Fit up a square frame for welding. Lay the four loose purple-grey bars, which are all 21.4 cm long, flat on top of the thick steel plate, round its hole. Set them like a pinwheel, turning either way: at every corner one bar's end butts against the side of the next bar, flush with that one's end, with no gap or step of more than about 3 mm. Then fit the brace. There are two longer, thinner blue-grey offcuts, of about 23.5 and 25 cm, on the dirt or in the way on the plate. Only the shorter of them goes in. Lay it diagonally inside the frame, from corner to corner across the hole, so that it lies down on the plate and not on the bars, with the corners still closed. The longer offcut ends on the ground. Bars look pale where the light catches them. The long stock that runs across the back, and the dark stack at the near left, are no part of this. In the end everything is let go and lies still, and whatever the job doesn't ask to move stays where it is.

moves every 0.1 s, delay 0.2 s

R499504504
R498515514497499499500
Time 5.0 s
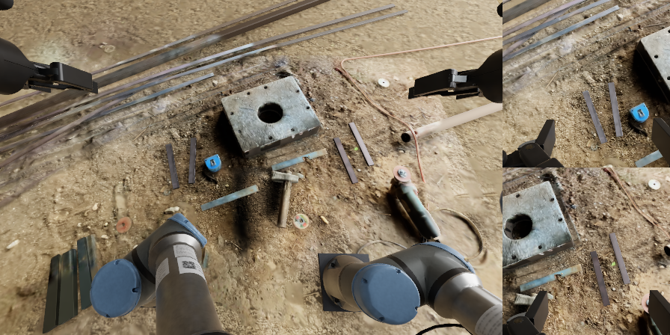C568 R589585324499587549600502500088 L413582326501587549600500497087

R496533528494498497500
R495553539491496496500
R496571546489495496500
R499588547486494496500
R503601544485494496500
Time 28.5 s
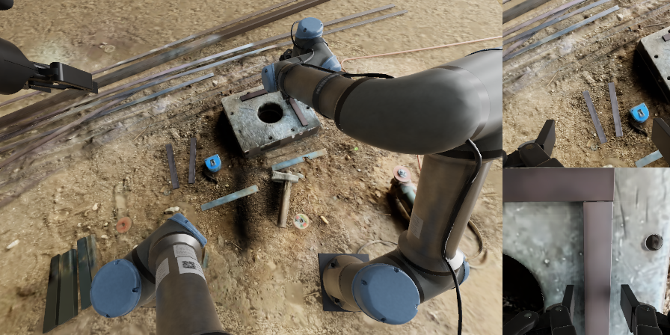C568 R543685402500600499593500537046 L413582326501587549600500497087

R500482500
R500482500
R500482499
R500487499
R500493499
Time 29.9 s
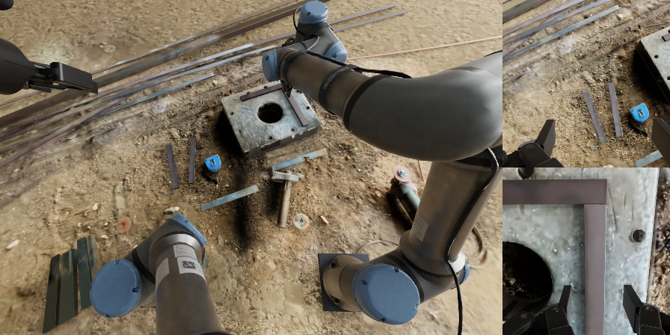C568 R543674402500600499593500537049 L413582326501587549600500497087

R544481483500506500500
R586465462500512500500
R618453438500517500500
R630451416500520500500
R583470440500513500500
R574476433501513500500
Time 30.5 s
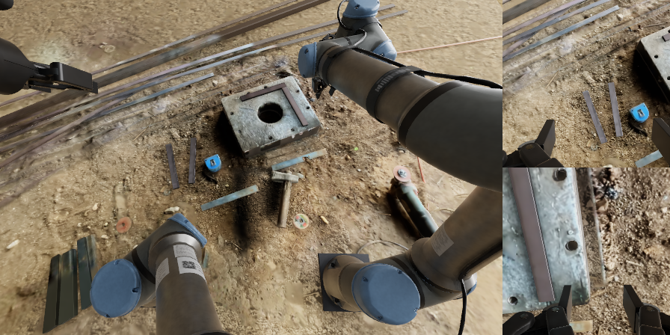C568 R575661387500600499598500521049 L413582326501587549600500497087

R570481425500514500500
R580478408500517500500
R546489438500510500500
R519497471500504500500
R504501493
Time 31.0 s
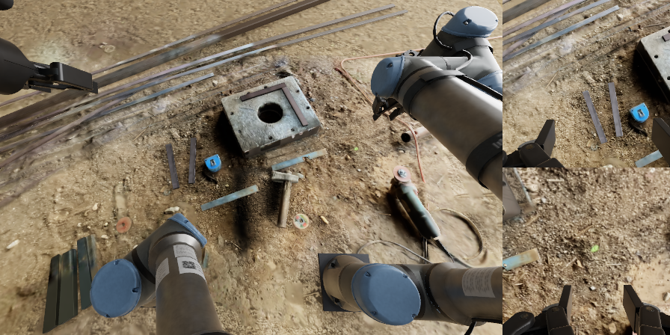C568 R609650355500600500600500500049 L413582326501587549600500497087

hold
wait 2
L497506504499499499500
L489523514496498498500
L480549527492495496500
L475577538488493494500
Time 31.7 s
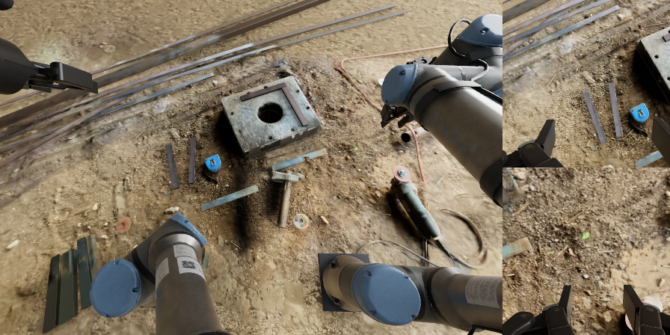C568 R614649348500600500600500496049 L412584327501588548600500498087

L477601543485490493500
L485621541483489494500
L496634533482489496500
L508640519481489497500
L517636505482489499500
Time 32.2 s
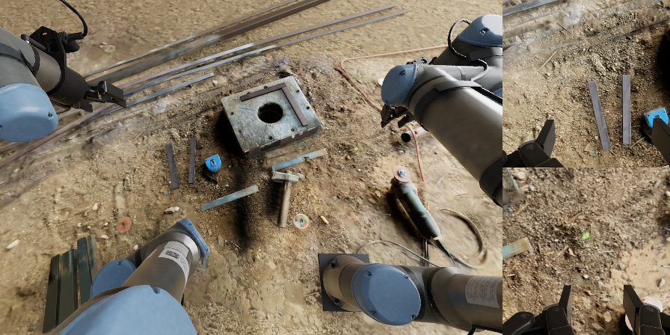C568 R614649348500600500600500496049 L403625344504596529599492512087

L523623492483490501500
L524603484486492502500
L520578481489494502500
L513548485494497502500
L506520492497499501500
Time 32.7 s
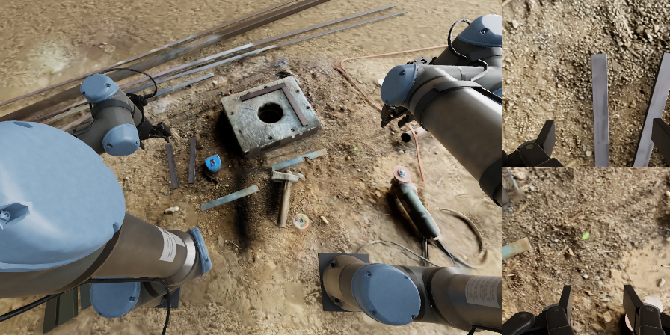C568 R614649348500600500600500496049 L410677345502600505596497528087

L502505498
hold
hold
hold
hold
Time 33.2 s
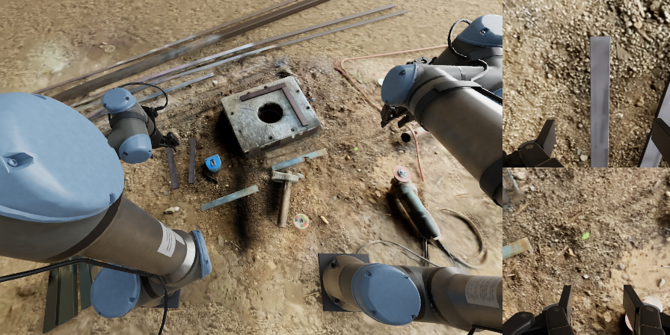C568 R614649348500600500600500496049 L413689341500600500595500531087

L500506501500500500460
L501512500499500500460
L501516500499500499460
L502517499498500499469
L501517499499500499485
L501515499498500499491
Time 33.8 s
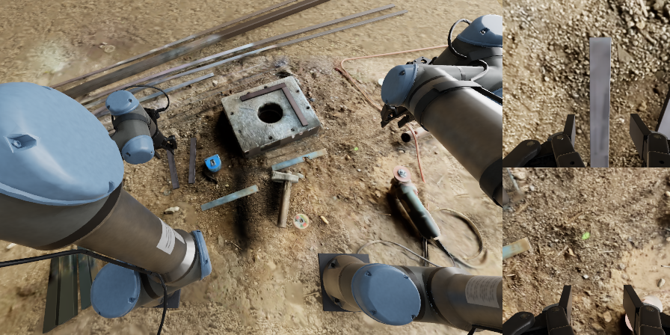C568 R614649348500600500600500496049 L414693342501600499595500531049

L500515499
L500516499
L500517500
L500515499
L500511499
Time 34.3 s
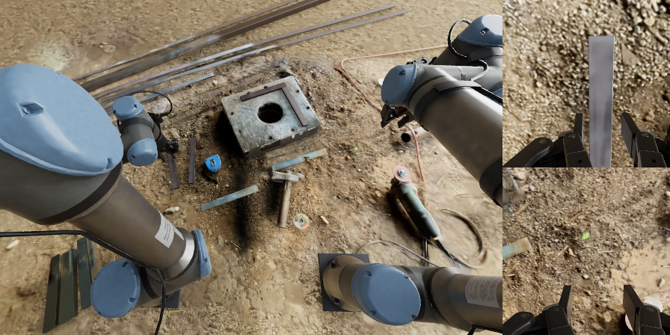C568 R614649348500600500600500496049 L414700342502600497595499531037

L500509498
L500505499
L500503499
hold
hold
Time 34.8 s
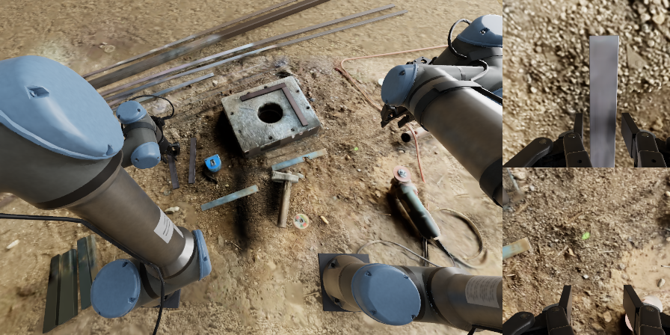C568 R614649348500600500600500496049 L414705342502600497595499531037

L500499499500500500462
L500498499500500500462
L500497499500500500463
L500498500500500500475
L500492500500500500475
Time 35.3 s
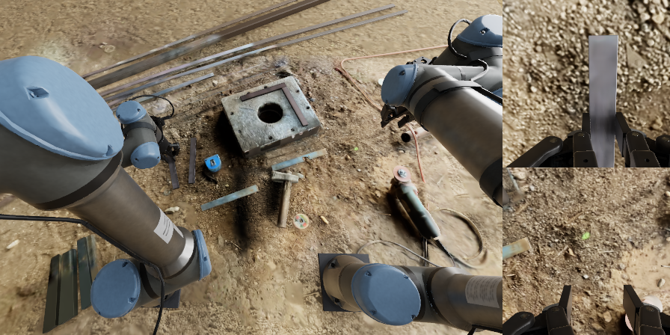C568 R614649348500600500600500496049 L414704341502600497595499531025

L500487500500500500475
L499482501
L499483501
L499482501
L500487501
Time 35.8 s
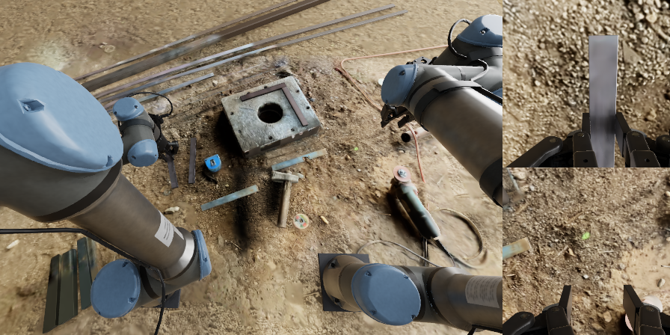C568 R614649348500600500600500496049 L414700341502600497595499531025

L500486501
L500486501
L500482501
L500483501
L500482501
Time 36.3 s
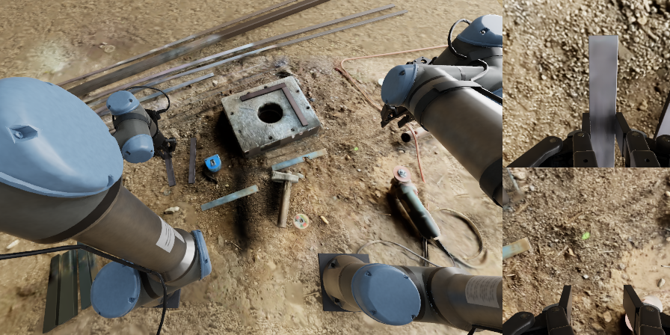C568 R614649348500600500600500496049 L414693341502600497595499531025

L500487501
L500493501
L500498501
L500498501
hold
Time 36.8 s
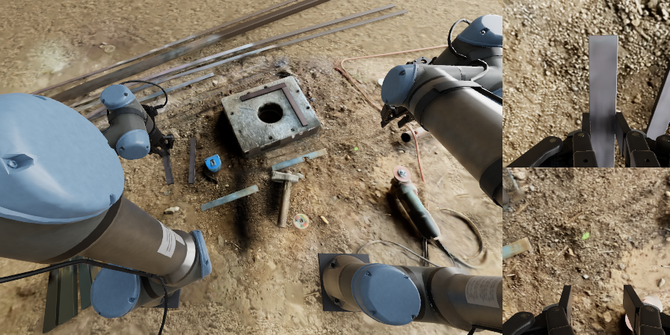C568 R614649348500600500600500496049 L414688341502600497595499531025

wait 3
L504499505501503500490
L518497518501511500490
L540495537501523500490
L566493551500534500490
L592492558500543500490
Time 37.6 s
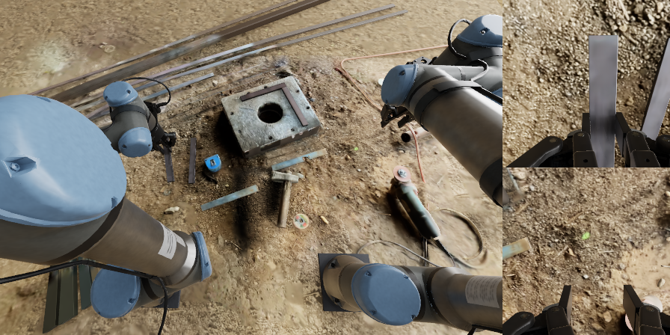C568 R614649348500600500600500496049 L416687343502600498596499527025

L616491556501548500490
L637492548501552500490
L651493532501553500490
L656495515501552501490
L649497497501547501490
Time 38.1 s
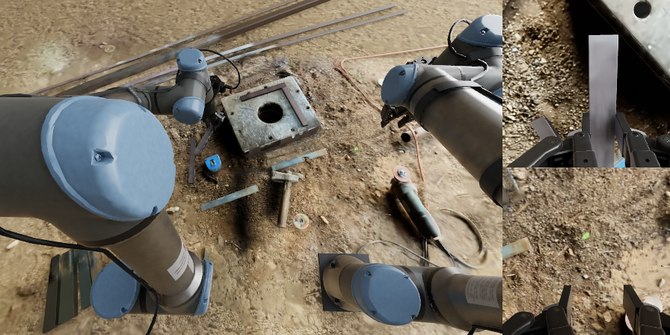C568 R614649348500600500600500496049 L467682370500600499588499453025

L631499485501541501490
L602500480500531500490
L564501484500520500490
L528501492499508500490
L506501497
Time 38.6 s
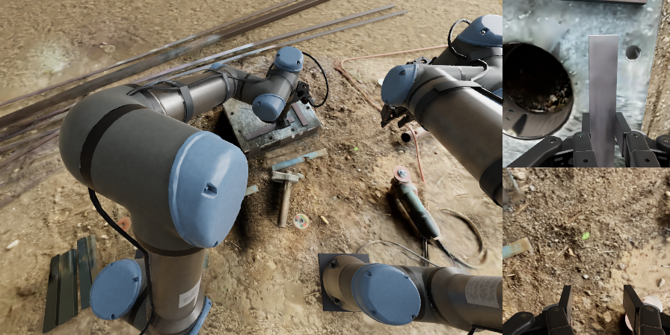C568 R614649348500600500600500496049 L524681368499600501543501410025

hold
hold
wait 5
L502506500
L504512501
L504514500
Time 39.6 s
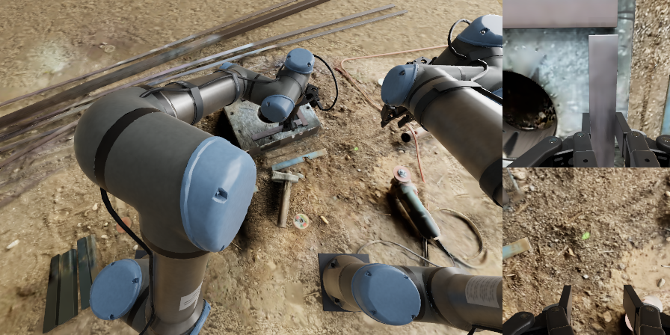C568 R614649348500600500600500496049 L531681366499600500537500407025

L504510500
L504505501
L503503501
L503500501
hold
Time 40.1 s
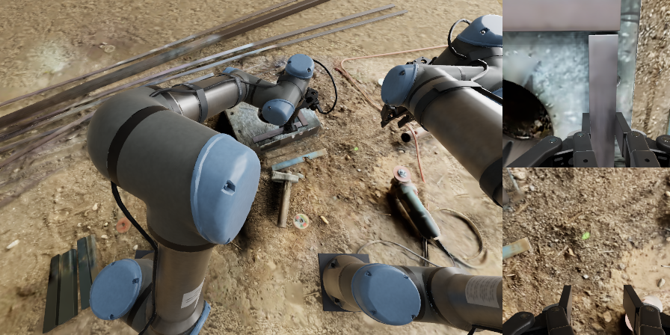C568 R614649348500600500600500496049 L532685366499600500537500407025

hold
L501500500501501500523
L500499500501501500523
L500493500501500500523
L499487500500500500515
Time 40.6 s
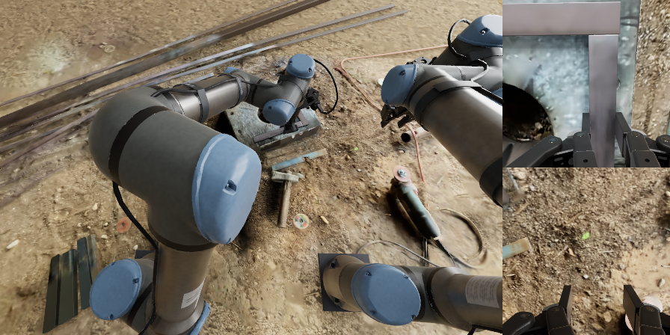C568 R614649348500600500600500496049 L532685366499600500537501407028

L500483500
L500482500
L500482500
L500482500
L500483501
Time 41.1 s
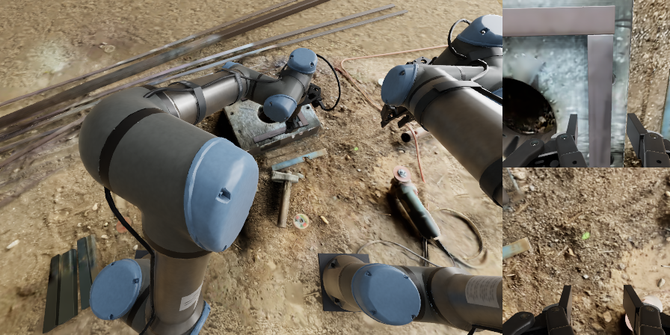C568 R614649348500600500600500496049 L532680366499600501536501407048

L500487501
L500493501
L500497500
hold
hold
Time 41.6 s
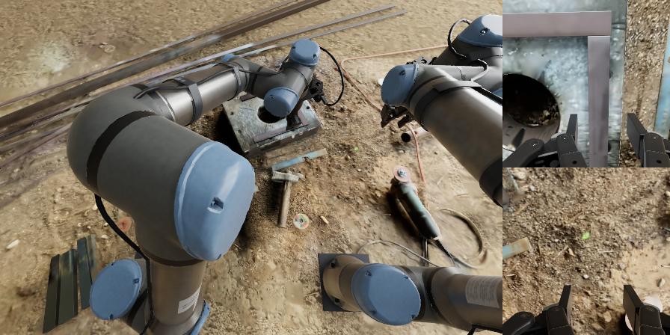C568 R614649348500600500600500496049 L532675366499600501536501407048

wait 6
L491502502500497500500
L466504507500489500500
L432508513500478500500
L400512513500467500500
L378516506500459499500
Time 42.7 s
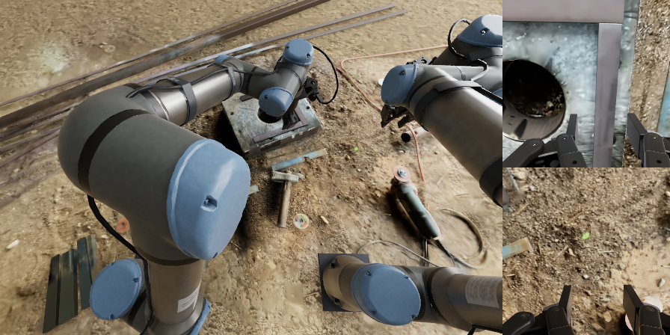C568 R614649348500600500600500496049 L525675368499600501544501410048

L367517493500454499500
L367518479500452499500
L376518466500452500500
L391518457500455500500
L412516455500461500500
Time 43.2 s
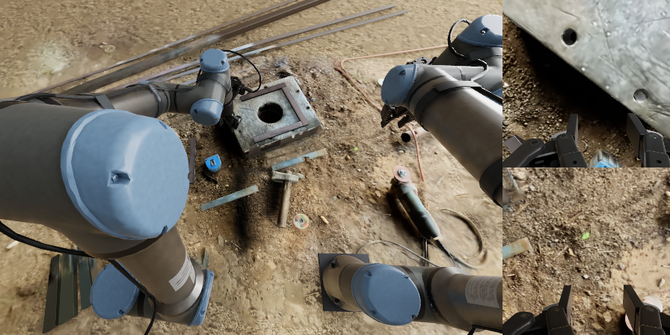C568 R614649348500600500600500496049 L469683365500600500590500457048

L436512460501469500500
L463507474501481500500
L485503488500491500500
L497501498
hold
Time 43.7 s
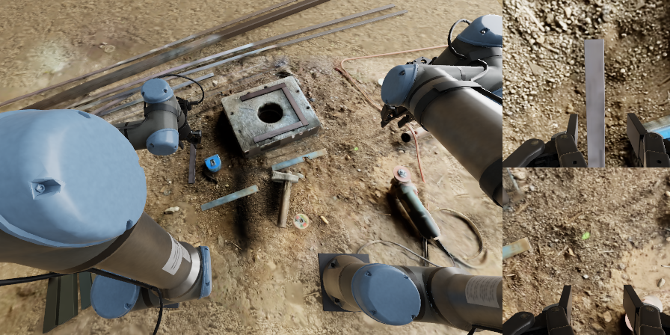C568 R614649348500600500600500496049 L437688348500600501600500506048

hold
hold
L499507500500500500490
L500512500500500500490
L500517500499500500491
L500517500
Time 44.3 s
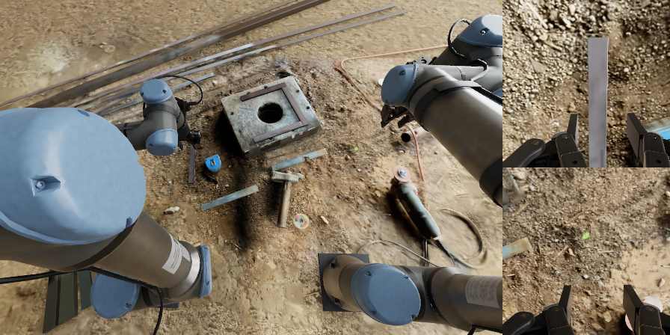C568 R614649348500600500600500496049 L437689348500600500600500508042

L500515499
L500514500
L500515499
L500517499499500499500
L500517499
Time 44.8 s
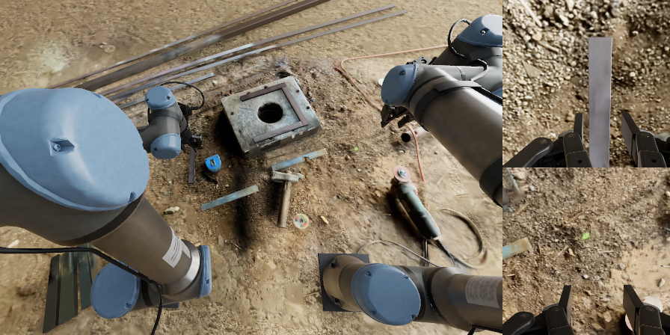C568 R614649348500600500600500496049 L436696348500600499600500508038

L500515499
L500512499
L500509499
L500506499
L500503499
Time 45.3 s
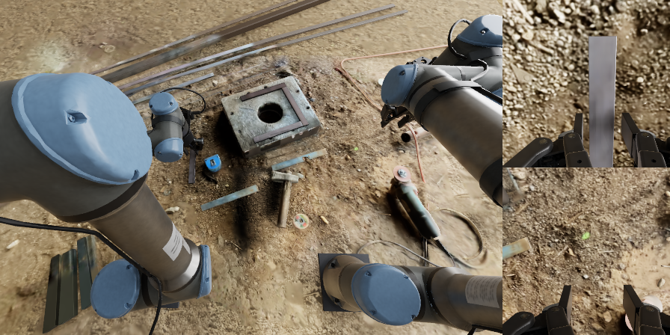C568 R614649348500600500600500496049 L436703348501600499600499508038

hold
hold
L500499499499500500462
L500498500499500500462
L500497500500500500463
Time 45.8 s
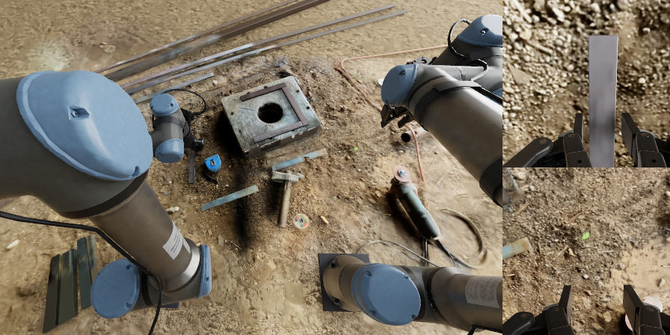C568 R614649348500600500600500496049 L437704348501600498600499508037

L500497501501500500475
L500492501501500500475
L500487501500500500475
L499482501
L499482501
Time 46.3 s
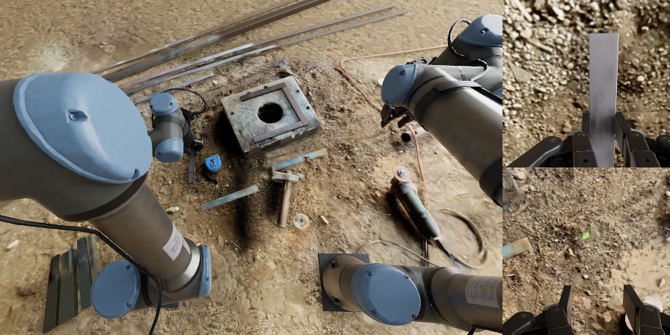C568 R614649348500600500600500496049 L437702348501600498600499508025

L499483501
L500483501
L500483502
L500482501
L500482501
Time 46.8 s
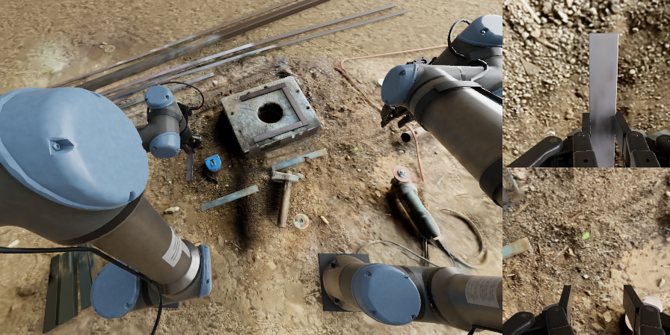C568 R614649348500600500600500496049 L437695348501600498600499508025

L500483501
L499489502
L500495501
hold
hold
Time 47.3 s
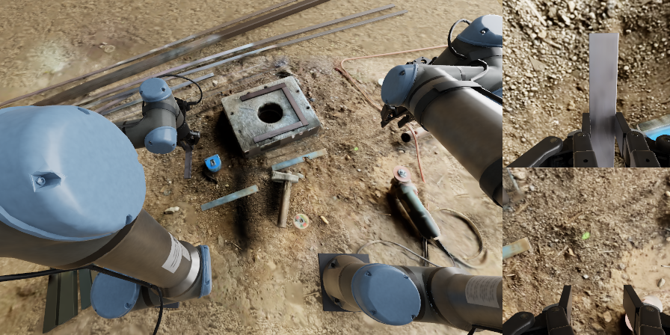C568 R614649348500600500600500496049 L437689348501600498600499508025

L503498507
L514495523500497500490
L531491545500493501490
L551488563500489501490
L568487570501487501490
L581488569501486501490
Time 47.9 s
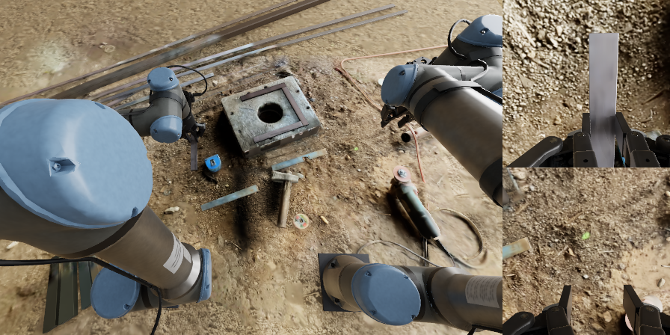C568 R614649348500600500600500496049 L444686358501600498599500513025

L589489561501486501490
L586491549500488500490
L573494534500490500490
L549497519500494500490
L523499508
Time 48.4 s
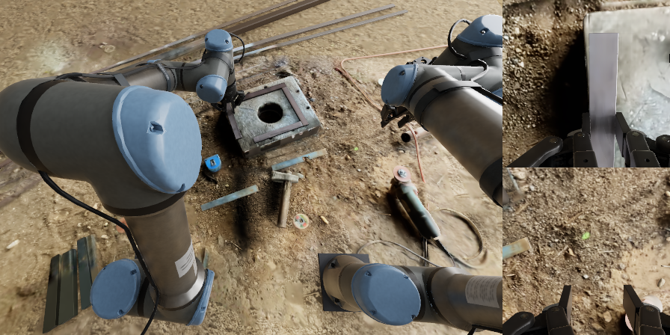C568 R614649348500600500600500496049 L480681386500600499594500533025

L505500502
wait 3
L502505499
L504511498
L506514497
L506511497
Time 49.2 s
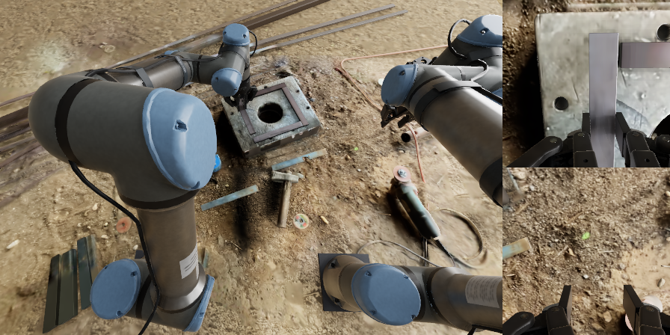C568 R614649348500600500600500496049 L489681390500600499593501537025

L505507497
L503504498
L502502498
hold
hold
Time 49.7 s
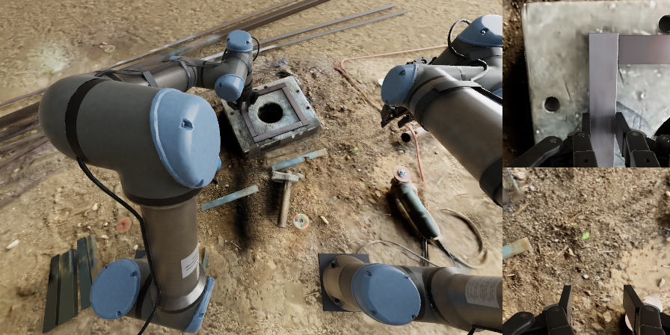C568 R614649348500600500600500496049 L491685389500600500593501537025

L500500500500500500523
L500499500500500500523
L500493500500500500523
L500487500500500500515
L500482501
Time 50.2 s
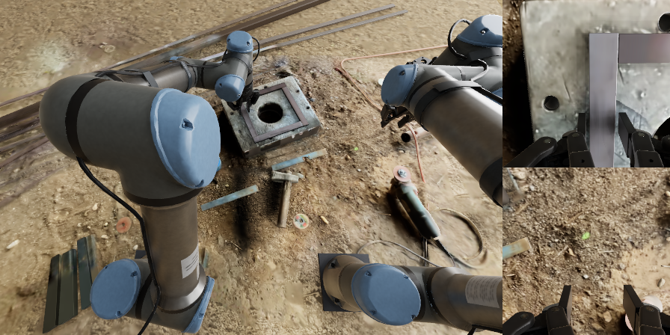C568 R614649348500600500600500496049 L491685389500600499593501537039

L500482501
L500482501
L500482500
L500481500
L500486500
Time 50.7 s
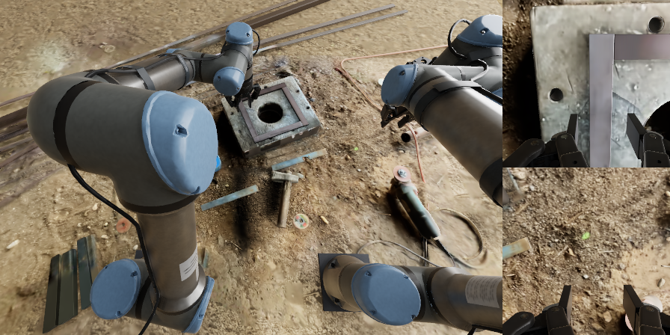C568 R614649348500600500600500496049 L491678389500600499593501537047

L500492501
L500497501
L500498501
hold
hold
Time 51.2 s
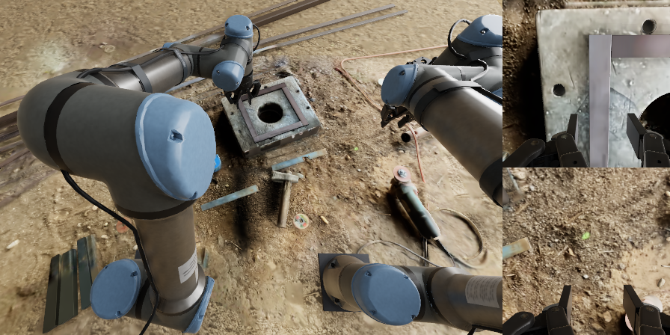C568 R614649348500600500600500496049 L491674389500600499593501537047

hold
L500499499500499500500
L499499494500496500500
L497499487500492500500
L495500479500488500500
L493500473500485500500
L492501466500482500500
L490501460500479500500
L489502455500476500500
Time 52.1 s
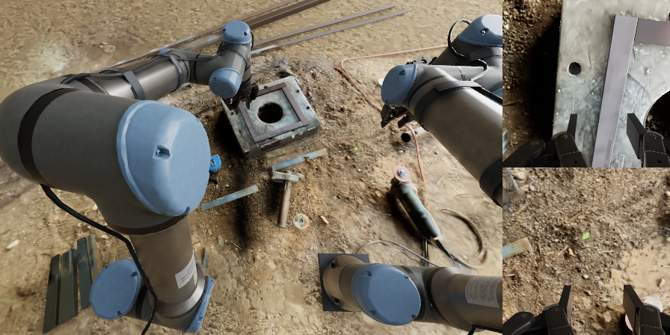C568 R614649348500600500600500496049 L489674381500600499586501552047

L488503451501474500500
L487505447501472500500
L487506443500471500500
L486507440500470500500
L486509439500470500500
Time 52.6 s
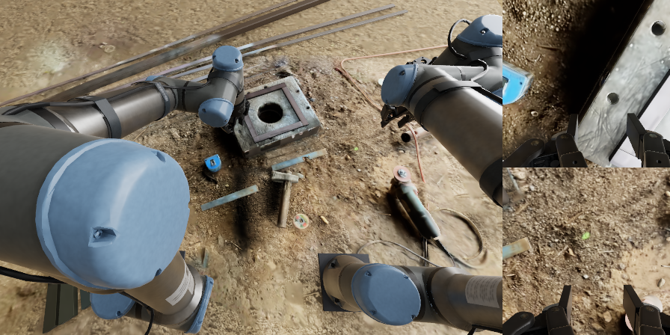C568 R614649348500600500600500496049 L484675359500600500559500581047

L485510438500470500500
L485512438500471500500
L486512438500472500500
L487514441500473500500
L488513444500474500500
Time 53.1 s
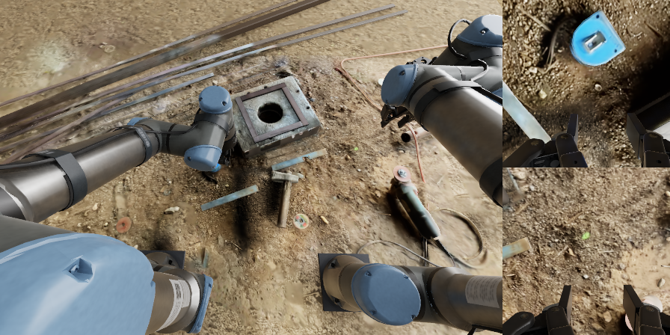C568 R614649348500600500600500496049 L478679330500600500515500599047

L489514449500476500500
L490512454501479500500
L491512460500482500500
L493510467500486500500
L494508476500490500500
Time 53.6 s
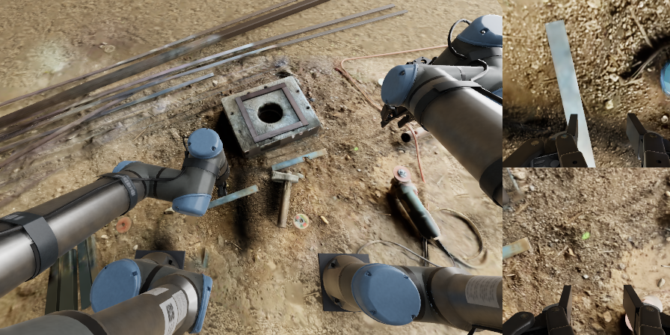C568 R614649348500600500600500496049 L473685308500600500480500598047

L497505485500494500500
L498502493500497500500
L500501498
hold
hold
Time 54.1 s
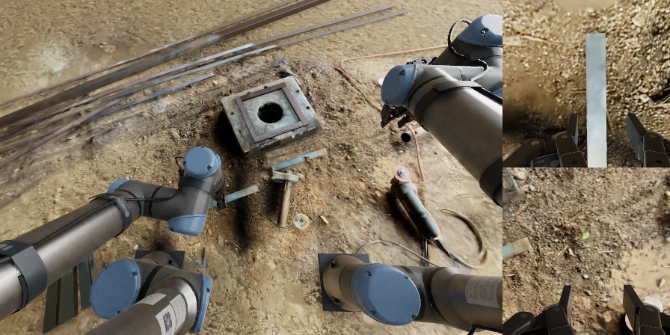C568 R614649348500600500600500496049 L471687298500600500465500594047

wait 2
L500507500500500500488
L500513499500500500488
L500517499500500500488
L500516499
L500513499
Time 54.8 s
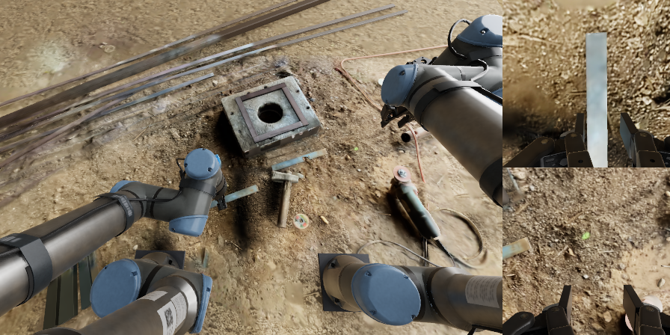C568 R614649348500600500600500496049 L471690298500600500465500594035

L500513499
L500514499
L500517499
L500517499500499501500
L501513499
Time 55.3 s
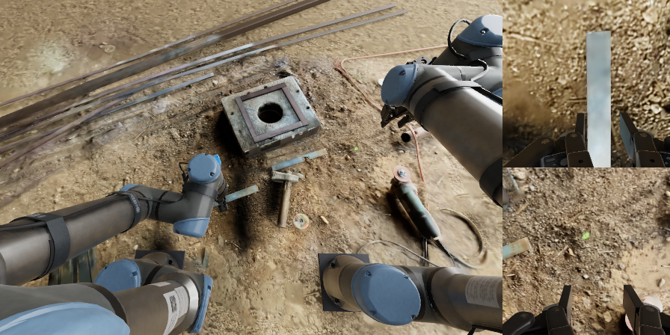C568 R614649348500600500600500496049 L471697298500600500465499594035

L500509500
L500506500
L499504500
L499502499
hold
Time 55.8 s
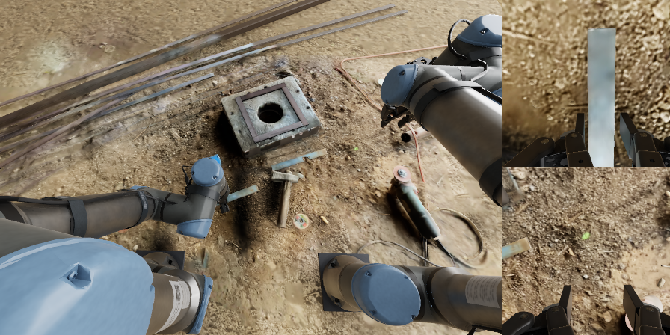C568 R614649348500600500600500496049 L471702298499600501464499593035

hold
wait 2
L500499500500500500465
L500498500500500500465
L500498500500500500466
L500498501500500500476
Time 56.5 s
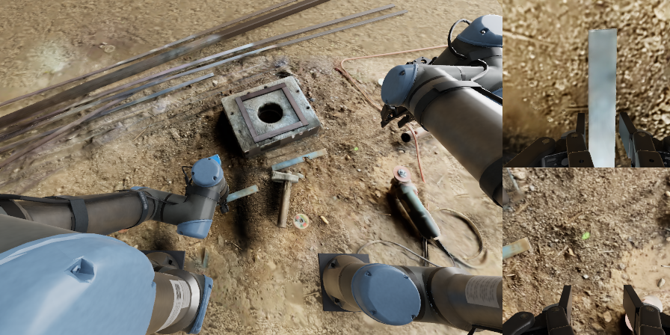C568 R614649348500600500600500496049 L471702298499600500464499593029

L500493501500500500476
L500487501500500500476
L501483502
L501483502
L501484502
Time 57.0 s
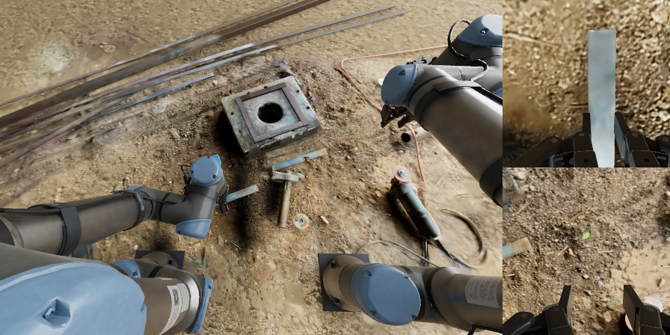C568 R614649348500600500600500496049 L471700297499600500464500593024

L500483501
L500483501
L500483501
L501483501
L501484501
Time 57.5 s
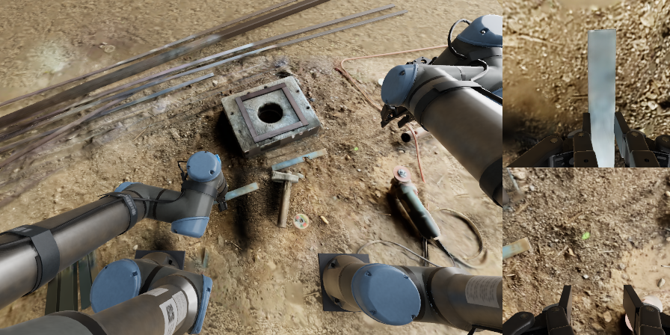C568 R614649348500600500600500496049 L471692297499600500464500593024

L501489502
L500496501
hold
hold
hold
